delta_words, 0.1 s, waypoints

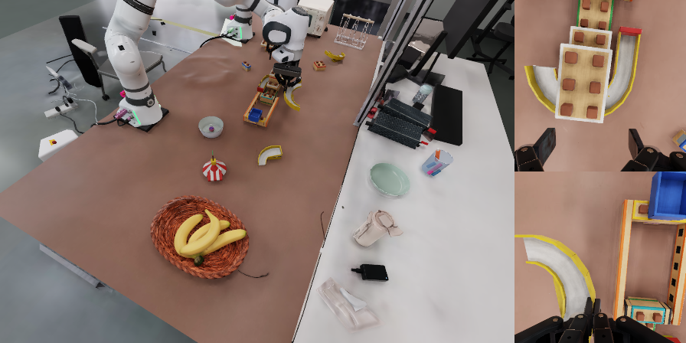R 188 696 1017, -1 100 0, -97 -1 25, 3. L 164 704 1310, -4 100 1, -98 -4 22, 81. Camera 851, 5 81 59, 100 -7 0

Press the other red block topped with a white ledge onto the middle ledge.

R left 12 up 5 away 16 ccw 6 close 3 L right 1 down 2 away 34 ccw 5 tipleft 1 close 1
